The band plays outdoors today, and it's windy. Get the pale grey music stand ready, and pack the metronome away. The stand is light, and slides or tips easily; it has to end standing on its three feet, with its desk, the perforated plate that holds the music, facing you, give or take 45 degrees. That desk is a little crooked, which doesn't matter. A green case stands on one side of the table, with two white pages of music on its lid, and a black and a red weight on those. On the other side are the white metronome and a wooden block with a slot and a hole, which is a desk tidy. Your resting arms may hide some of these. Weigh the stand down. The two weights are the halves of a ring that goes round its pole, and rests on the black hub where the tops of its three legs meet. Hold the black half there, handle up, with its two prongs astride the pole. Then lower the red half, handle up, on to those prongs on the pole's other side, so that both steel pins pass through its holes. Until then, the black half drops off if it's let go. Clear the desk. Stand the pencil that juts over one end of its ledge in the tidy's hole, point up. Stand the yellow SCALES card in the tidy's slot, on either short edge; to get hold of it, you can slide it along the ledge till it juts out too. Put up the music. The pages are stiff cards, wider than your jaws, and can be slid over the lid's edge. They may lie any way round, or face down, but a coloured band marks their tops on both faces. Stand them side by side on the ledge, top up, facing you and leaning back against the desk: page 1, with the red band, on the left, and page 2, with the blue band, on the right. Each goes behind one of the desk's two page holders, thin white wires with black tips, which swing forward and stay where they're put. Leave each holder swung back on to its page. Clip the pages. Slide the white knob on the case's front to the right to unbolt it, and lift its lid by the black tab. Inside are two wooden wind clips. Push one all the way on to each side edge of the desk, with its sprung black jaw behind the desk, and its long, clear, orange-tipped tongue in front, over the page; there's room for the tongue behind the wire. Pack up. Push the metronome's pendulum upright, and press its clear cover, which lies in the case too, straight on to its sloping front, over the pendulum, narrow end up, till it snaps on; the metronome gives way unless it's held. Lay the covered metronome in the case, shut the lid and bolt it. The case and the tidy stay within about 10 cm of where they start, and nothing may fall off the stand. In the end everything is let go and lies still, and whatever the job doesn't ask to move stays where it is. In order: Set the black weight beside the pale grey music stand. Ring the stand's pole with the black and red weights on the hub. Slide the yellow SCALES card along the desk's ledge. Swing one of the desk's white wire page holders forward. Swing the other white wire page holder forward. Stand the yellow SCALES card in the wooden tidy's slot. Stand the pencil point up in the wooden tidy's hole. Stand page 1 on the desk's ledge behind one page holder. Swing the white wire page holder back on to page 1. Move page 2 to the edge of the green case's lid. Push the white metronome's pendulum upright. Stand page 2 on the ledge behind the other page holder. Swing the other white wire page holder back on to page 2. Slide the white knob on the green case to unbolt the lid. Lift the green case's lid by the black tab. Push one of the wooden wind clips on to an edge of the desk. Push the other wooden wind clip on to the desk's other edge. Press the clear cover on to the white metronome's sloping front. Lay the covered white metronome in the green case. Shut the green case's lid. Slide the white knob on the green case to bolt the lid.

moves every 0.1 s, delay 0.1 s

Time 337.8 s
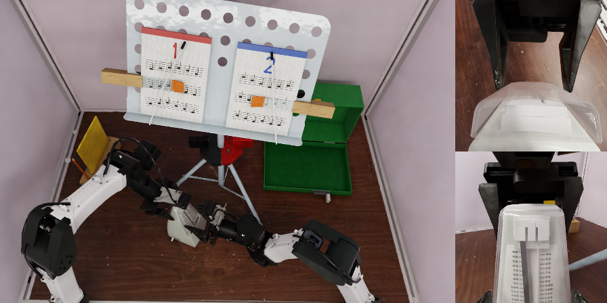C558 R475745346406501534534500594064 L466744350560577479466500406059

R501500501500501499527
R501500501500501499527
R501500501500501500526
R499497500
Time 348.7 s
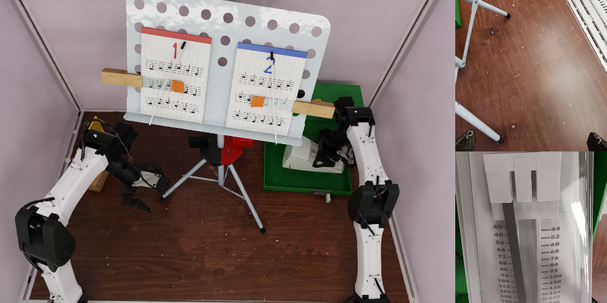C558 R579753402468595506473497404075 L454730354561576477465499406093

R499483498503500501490
R499484498503500501490
R499485498503500501490
R499485499503500501490
R500489499503500501490
R500494499503500501490
R502502499
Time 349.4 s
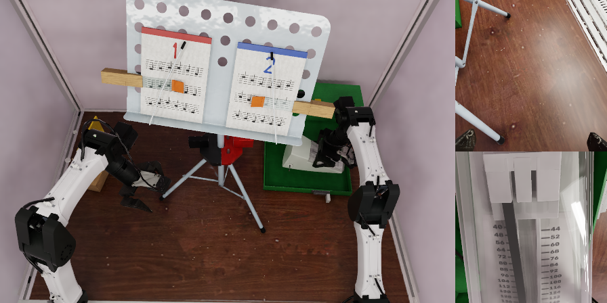C558 R579753402468595506473497404075 L454729354561576477465499406093

R503507500504501500490
R503507504505501500490
R503505508507500499490
R502501510508500499490
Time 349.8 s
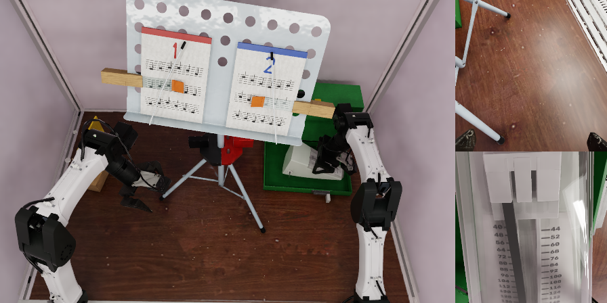C558 R579759399468595502473493404075 L454729354561576477465499406093

R501500508507500499490
R502498506506500499490
R502497505506500499490
R502497504506500499490
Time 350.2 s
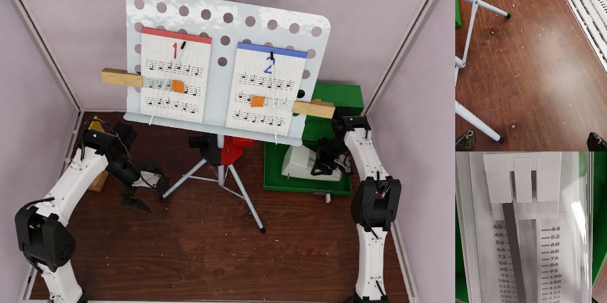C558 R579764401468595504473494404075 L454729354561576477465499406093

R502499504505500499490
R502501504505500499490
R502503504504500499490
R502503504504500499490
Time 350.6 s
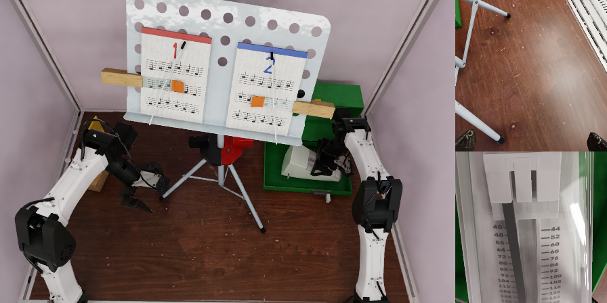C558 R579764401468595506473496404075 L454729354561576477465499406093

R502502504503500499490
R502502504503500499521
R502502504503500498521
R502502503502500498520
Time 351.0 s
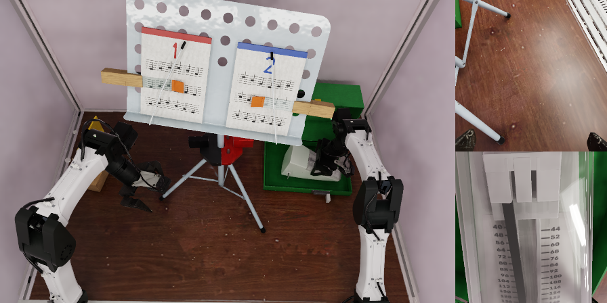C558 R579764401467594507472498404084 L454729354561576477465499406093

R503503500
R504505497499500497500
R504505497499500497500
R504505497499500497500
R507499497499500496500
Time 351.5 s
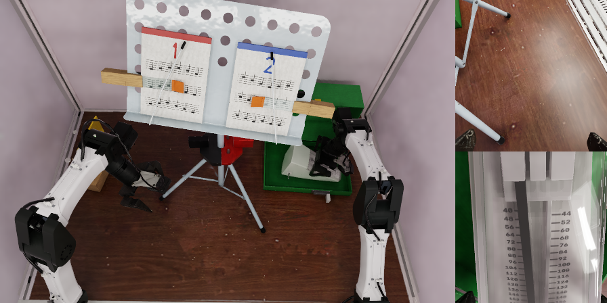C558 R579764402466593509473499404094 L454729354561576477465499406093

R509493496499500496500
R513483495499500496500
R516475494499500496500
R518470491499500496500
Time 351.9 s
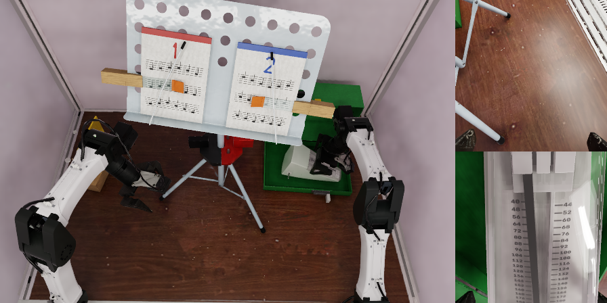C558 R579760403466593511472501404094 L454729354561576477465499406093

R518471489497499496500
R516476487496499496500
R514481487496498496500
R510500486493498496500
